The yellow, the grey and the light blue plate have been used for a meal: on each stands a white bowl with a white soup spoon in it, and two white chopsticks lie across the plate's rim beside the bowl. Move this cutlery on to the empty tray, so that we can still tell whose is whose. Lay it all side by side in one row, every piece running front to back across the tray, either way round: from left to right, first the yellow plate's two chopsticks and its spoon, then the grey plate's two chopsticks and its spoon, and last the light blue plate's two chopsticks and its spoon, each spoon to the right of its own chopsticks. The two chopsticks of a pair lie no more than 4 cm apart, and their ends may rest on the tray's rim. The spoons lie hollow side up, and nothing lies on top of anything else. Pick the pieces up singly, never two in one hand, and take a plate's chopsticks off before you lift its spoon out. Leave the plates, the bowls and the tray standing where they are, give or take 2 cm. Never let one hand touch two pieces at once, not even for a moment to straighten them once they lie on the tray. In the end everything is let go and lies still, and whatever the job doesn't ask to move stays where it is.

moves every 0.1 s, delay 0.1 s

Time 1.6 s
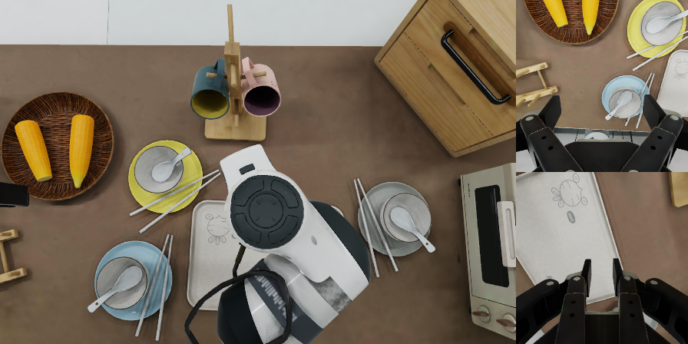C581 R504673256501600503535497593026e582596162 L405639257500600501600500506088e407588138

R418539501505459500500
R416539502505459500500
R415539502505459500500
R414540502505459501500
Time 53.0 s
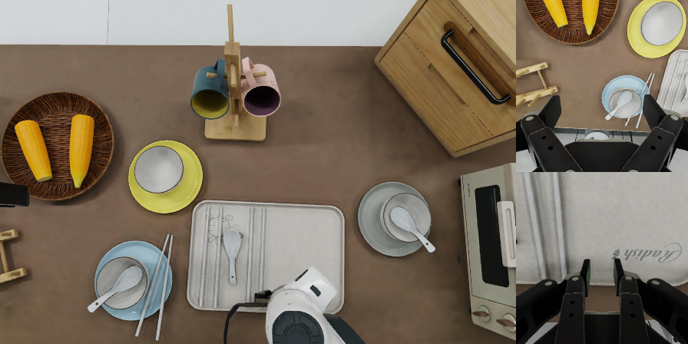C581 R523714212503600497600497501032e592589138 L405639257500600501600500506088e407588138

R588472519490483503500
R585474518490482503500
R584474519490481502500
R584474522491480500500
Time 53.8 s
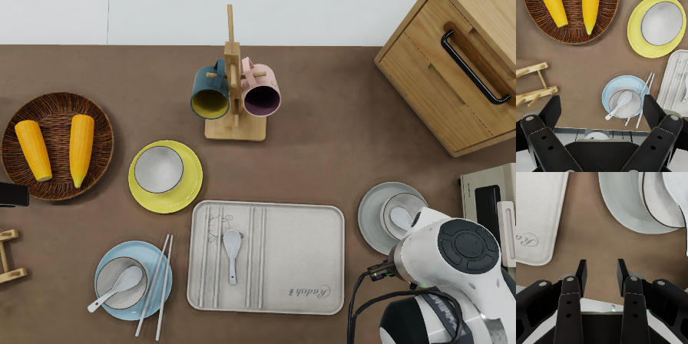C581 R578698227509598480594498533036e603588132 L405639257500600501600500506088e407588138

R566495528493486498500
R553506525494490499500
R531515517496493500500
R516519512497495500500
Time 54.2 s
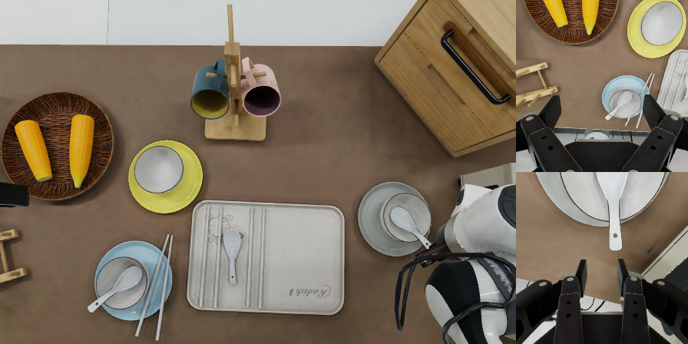C581 R599696233513596475590499543036e603588137 L405639257500600501600500506088e407588138

R506518510499495501500
R501516509500496501500
R501510508501496501500
R501506507501497501500
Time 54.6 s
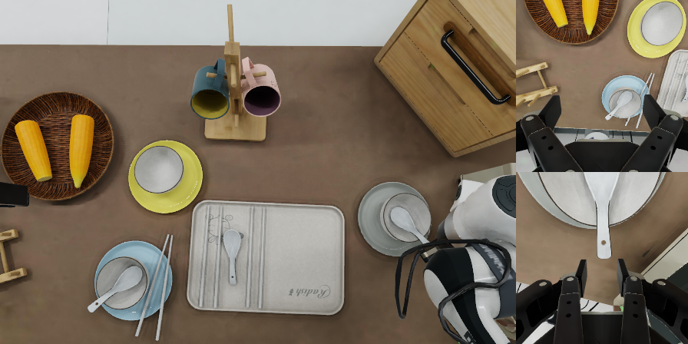C581 R602701234514595473590499544036e602589142 L405639257500600501600500506088e407588138

R501503507502497501500
R501502507502497502500
R500502507502497502500
R500502506501497502500
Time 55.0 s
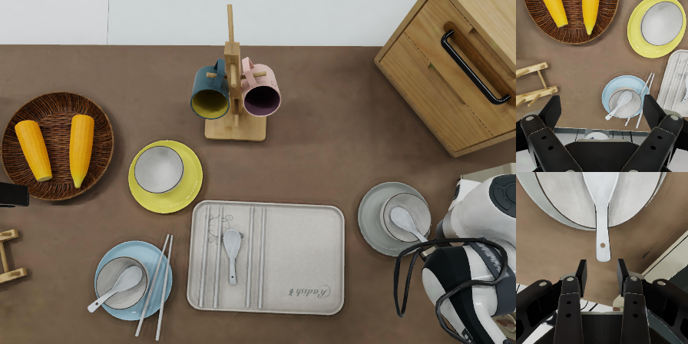C581 R602701235514595473589499545036e602589143 L405639257500600501600500506088e407588138

R500502504501497501500
R500502503
R499501502
hold
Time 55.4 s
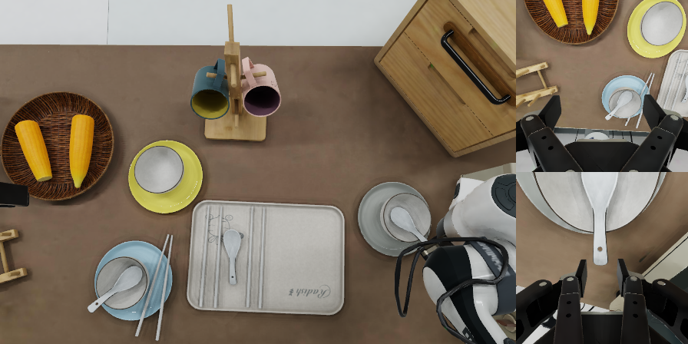C581 R602702236514596474588499547036e602589143 L405639257500600501600500506088e407588138

hold
hold
hold
hold
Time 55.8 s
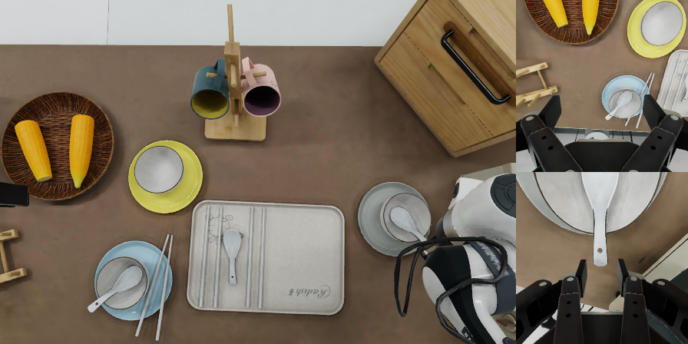C581 R602702236514596474588500548036e602589143 L405639257500600501600500506088e407588138

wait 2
R500510500
R500519501
R500523500
R500523499
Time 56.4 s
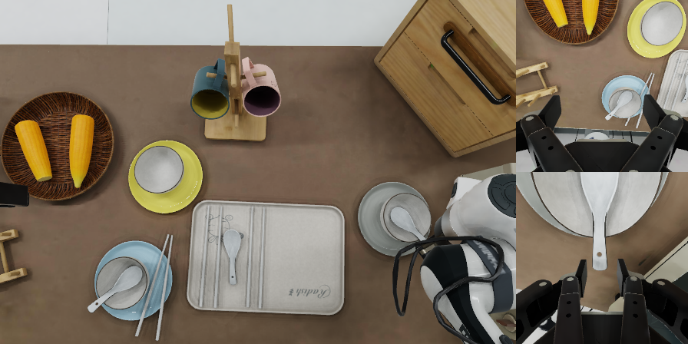C581 R602704237514596475588499548036e602589144 L405639257500600501600500506088e407588138

R500516498
R500509498
R500503498
R499499498
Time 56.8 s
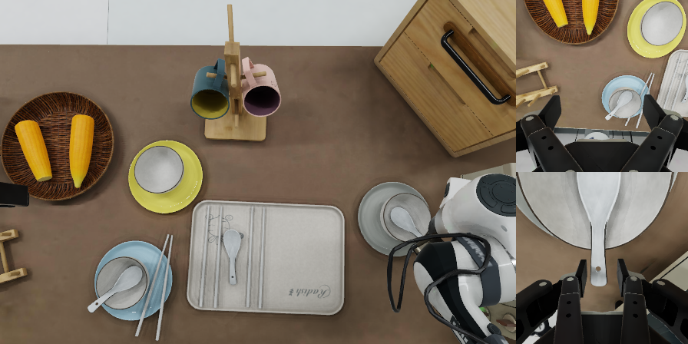C581 R602709237515595474588500548036e601589147 L405639257500600501600500506088e407588138

R499498497500501501464
R499497497500501501464
R499497497500501501465
R499497497500501501482
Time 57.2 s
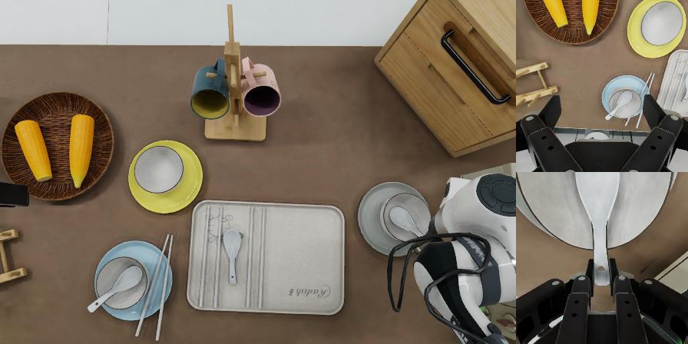C581 R602709237515595474588500548018e601589147 L405639257500600501600500506088e407588138

R499486497500501501482
R499475496500501501482
R493456494501502501490
R487441493502503501490
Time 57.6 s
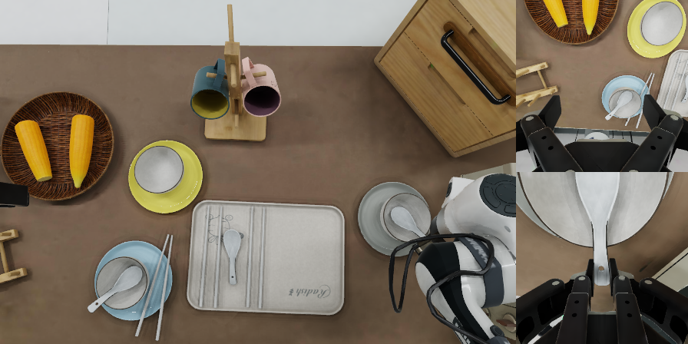C581 R602708237514596474588500548018e601589146 L405639257500600501600500506088e407588138

R469443489505506503490
R453452485508509505490
R433475479511513506490
R420495473513516507490
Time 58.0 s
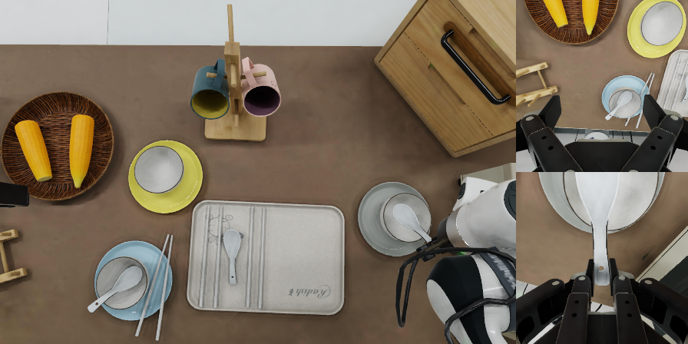C581 R597693237512597479589499545018e603588137 L405639257500600501600500506088e407588138

R413513470515518507490
R412522469517519507490
R415525469518519507490
R417525470519519506490
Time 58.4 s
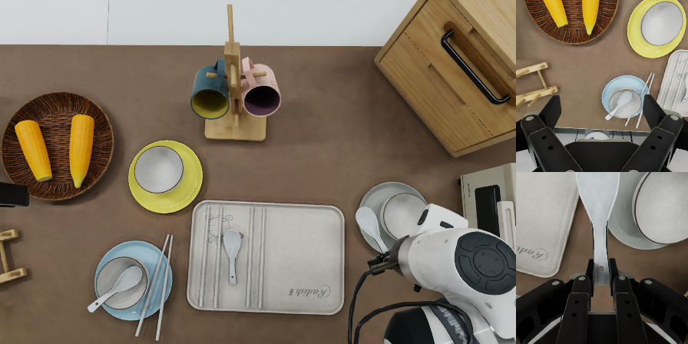C581 R569694231503600495595498530018e602588126 L405639257500600501600500506088e407588138

R418524470519519506490
R418523471518520505490
R420525472518519505490
R422527475518519503490
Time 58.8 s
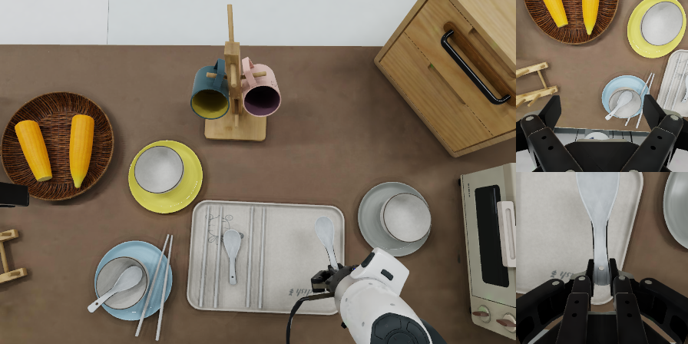C581 R546701225500599513599498515018e601588121 L405639257500600501600500506088e407588138

R434531480514515502490
R444534486510512501490
R463535494505508501490
R475535500501506502490
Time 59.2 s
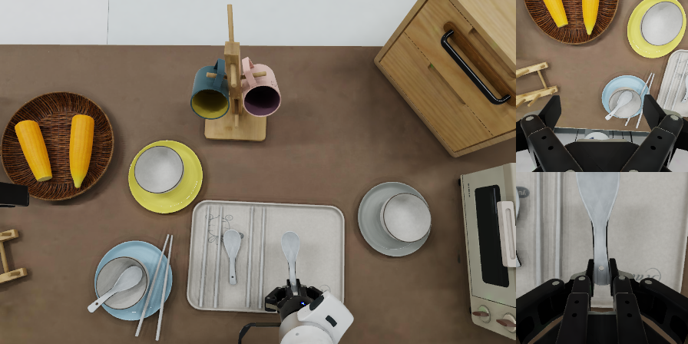C581 R522710216502595531600498500018e593588123 L405639257500600501600500506088e407588138

R484530505499504502490
R489525506499503502490
R492520506
R493517504
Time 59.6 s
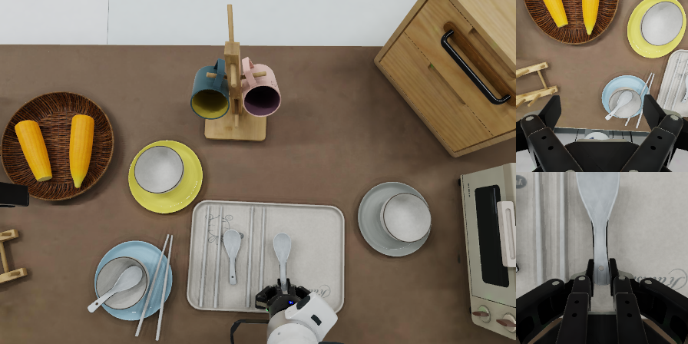C581 R519719216501595531600499497018e589589132 L405639257500600501600500506088e407588138

R494514503
R494513503
R494508503
R494505503
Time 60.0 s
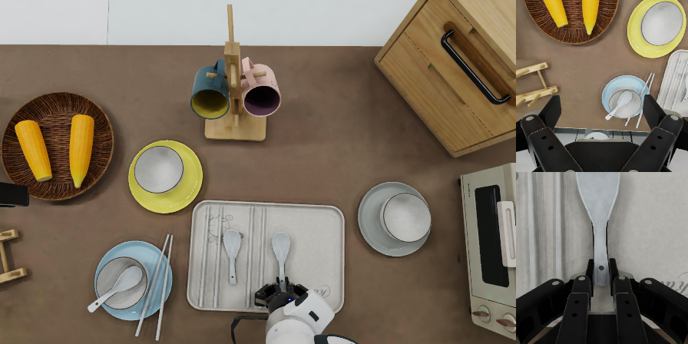C581 R519723216501595531600500497018e588589137 L405639257500600501600500506088e407588138

R495501504
R495500504
R496499503
R496500503
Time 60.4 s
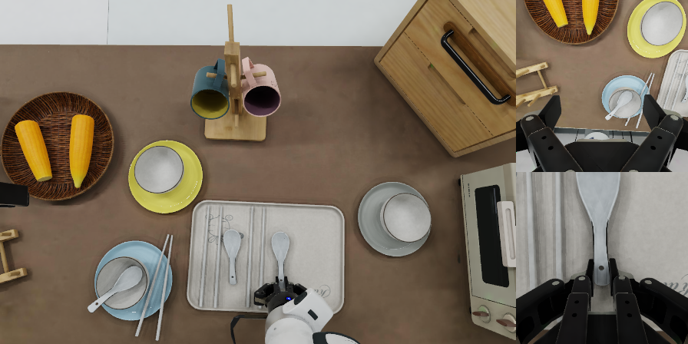C581 R518724216501595530600500497018e587589138 L405639257500600501600500506088e407588138

R497500502
R498501502
hold
hold
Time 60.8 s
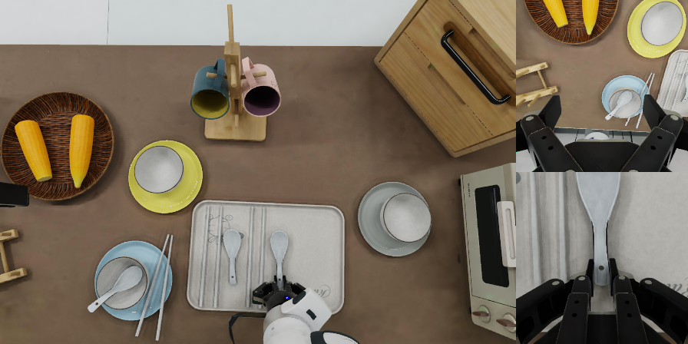C581 R517724217501595531600501496018e587589139 L405639257500600501600500506088e407588138

hold
hold
hold
hold
R501499499500500499514
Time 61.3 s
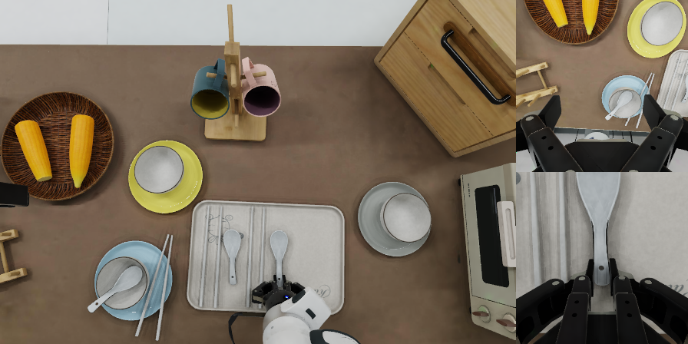C581 R517724217501595531600501496018e587589140 L405639257500600501600500506088e407588138

R501499500500500499511
R501499500500500499511
hold
hold
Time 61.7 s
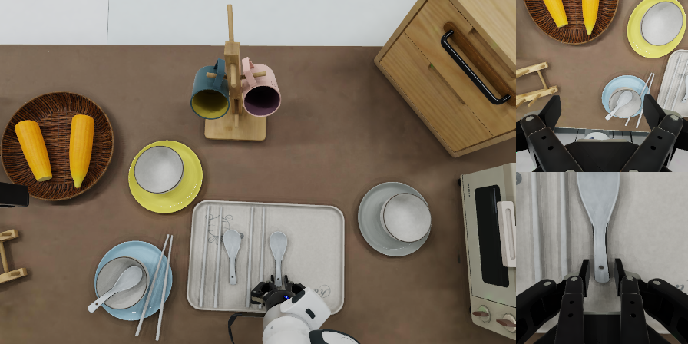C581 R517724217501595531600501496029e587589140 L405639257500600501600500506088e407588138

hold
hold
hold
hold
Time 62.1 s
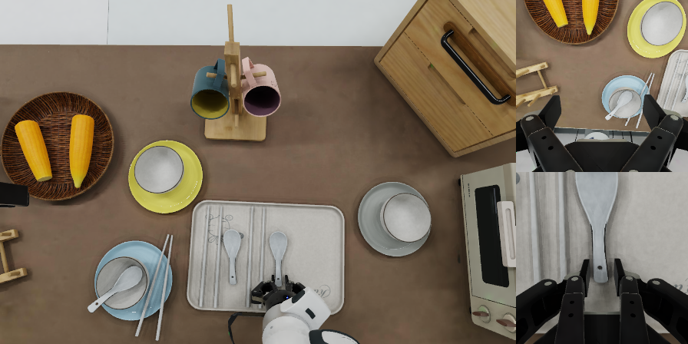C581 R517724217501595531600500495029e587589140 L405639257500600501600500506088e407588138

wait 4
R500490499
R499481499
R487471494
R474464488
R452466479496500501500
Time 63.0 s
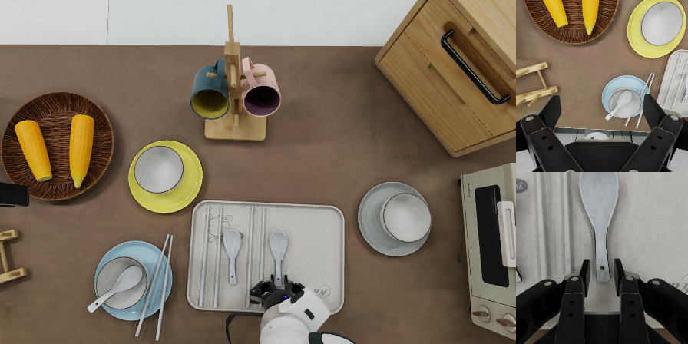C581 R516720217502595531600500495029e587589137 L405639257500600501600500506088e407588138

R436471472492501501500
R424480469488501501500
R417489468485502502500
R412498468483504502500
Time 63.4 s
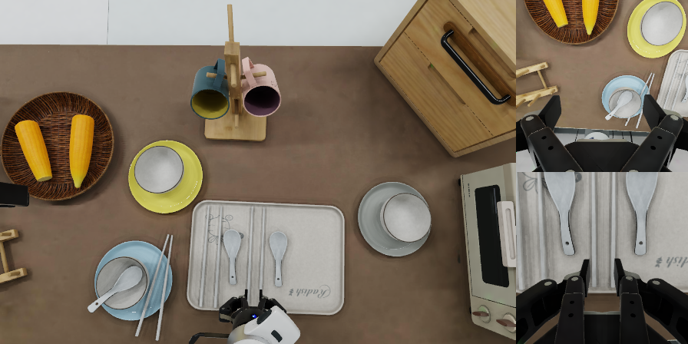C581 R499709210503596529600499495029e585589137 L405639257500600501600500506088e407588138

R410503469482505503500
R408505469481505502500
R408506470481504502500
R412511473483504501500
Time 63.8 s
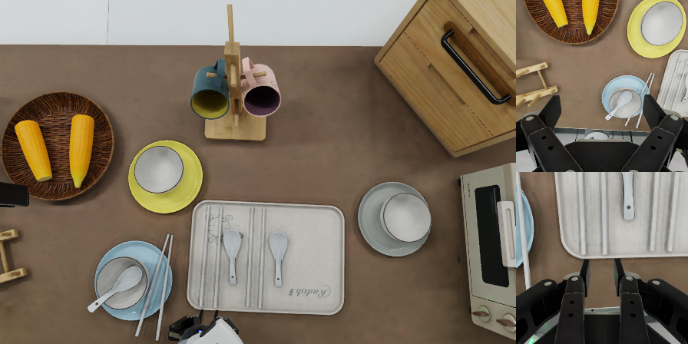C581 R477706201501598518600500493029e579593149 L405639257500600501600500506088e407588138

R417516476485504501500
R434525482489503500500
R448531488492503500500
R467533495495502499500
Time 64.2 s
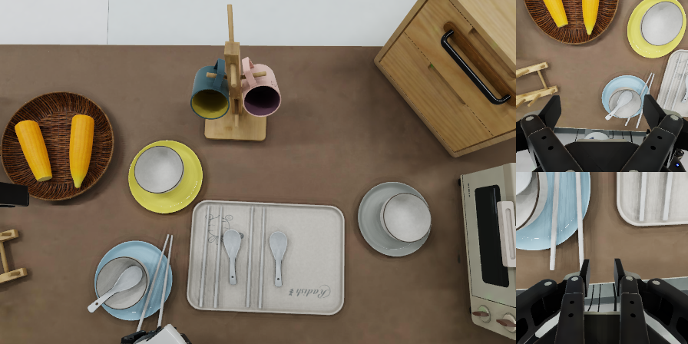C581 R453707191500600503600501490029e565603164 L405639257500600501600500506088e407588138

R480530499497502499500
R489525501
R494520501
R495514501
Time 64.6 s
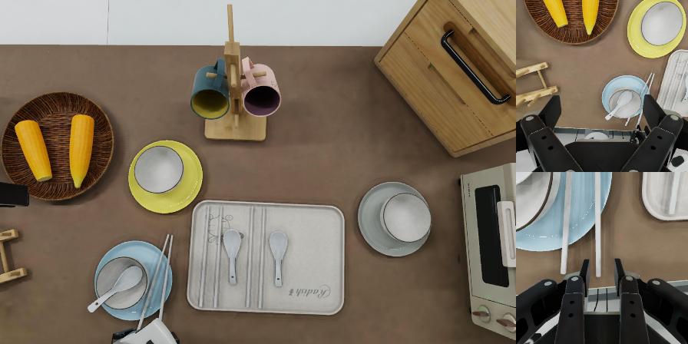C581 R447714190500600500599499489029e559610168 L405639257500600501600500506088e407588138

R495510501
R495508501
R495508500
R496508500
R496508500
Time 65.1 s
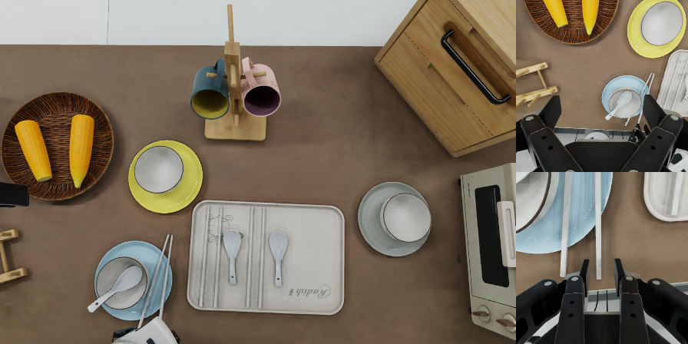C581 R447715191501600500599499489029e558610169 L405639257500600501600500506088e407588138

R496507500
R496505500
R496503501
R498501501
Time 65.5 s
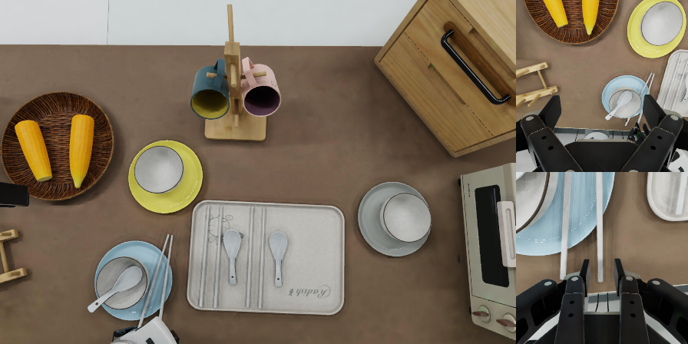C581 R447717190501600500599499489029e557611169 L405639257500600501600500506088e407588138

hold
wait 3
R500509500
R499519500
R499523499
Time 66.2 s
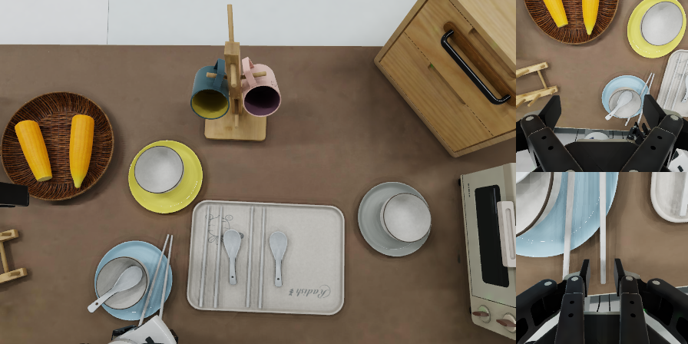C581 R446718191500600500599500488029e557612169 L405639257500600501600500506088e407588138

R500524498
R501517498
R502509499
R503502499
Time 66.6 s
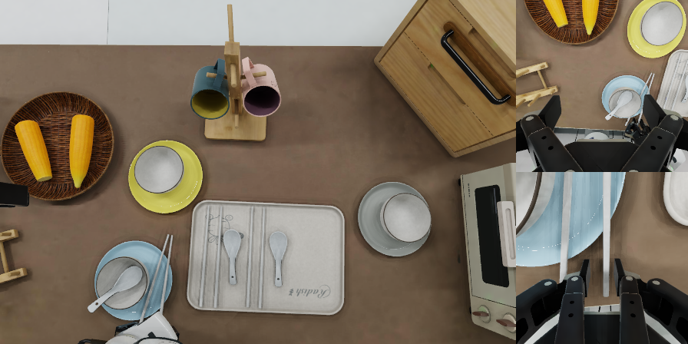C581 R445724191501600500599499489029e555614171 L405639257500600501600500506088e407588138

R503498499
R503497499500500500471
R503497499500500500471
R503497499500500500472
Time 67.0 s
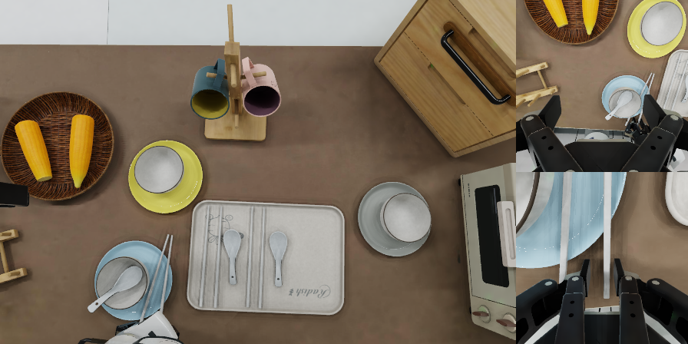C581 R445725191500600500599500489020e555615171 L405639257500600501600500506088e407588138

R503497499500500500488
R505485499500500500494
R507474499500500500494
R525466502500499500494
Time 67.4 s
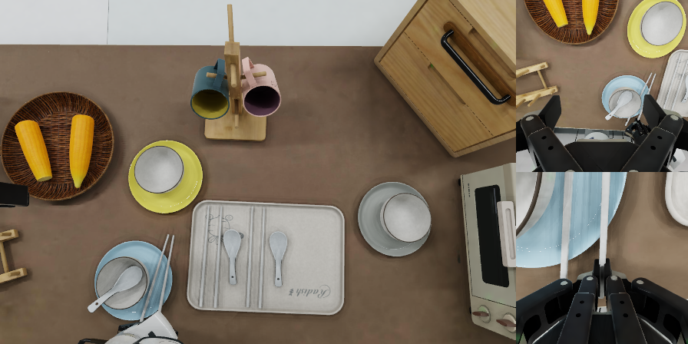C581 R445724191500600500599500489006e556614170 L405639257500600501600500506088e407588138

R544463503
R573470506498498498494
R594477509498497498494
R606485511499496498494
